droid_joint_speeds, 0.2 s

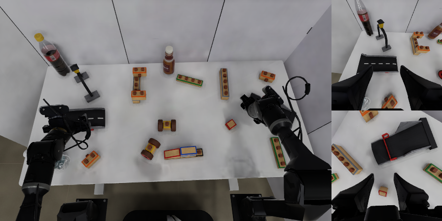R joints 0 89 -58 -17 43 63, 356 -348 83, 37 -19 -91, -77 -61 -19, 51. L joints 5 57 -44 2 33 -3, 300 330 182, 73 6 -69, 8 -100 -1, 68. Camera 2 13 852, 43 -1 -90, -2 -100 0

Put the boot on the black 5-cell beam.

[0.21, 0.11, -0.29, 0.44, 0.62, 0.14, 0.48, 0.00, 0.00, 0.00, 0.00, 0.00, 0.00, 0.32]
